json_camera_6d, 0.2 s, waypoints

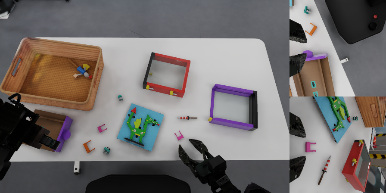R 163 189 841, -42 -51 75, 88 -43 20, 42. L -313 154 700, -1 38 92, -92 -37 15, 23. Camera 872, 2 -39 -92
{"right": {"position": [0.163, 0.189, 0.841], "rotation": [-0.217, -0.744, -0.632, 0.882, -0.427, 0.200], "gripper": 0.042}, "left": {"position": [-0.313, 0.154, 0.700], "rotation": [-0.400, 0.845, -0.354, -0.916, -0.373, 0.145], "gripper": 0.023}}

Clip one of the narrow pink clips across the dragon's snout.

{"right": {"position": [0.157, 0.181, 0.851], "rotation": [-0.219, -0.743, -0.632, 0.881, -0.429, 0.199], "gripper": 0.040}, "left": {"position": [-0.313, 0.154, 0.700], "rotation": [-0.399, 0.846, -0.353, -0.917, -0.372, 0.144], "gripper": 0.024}}
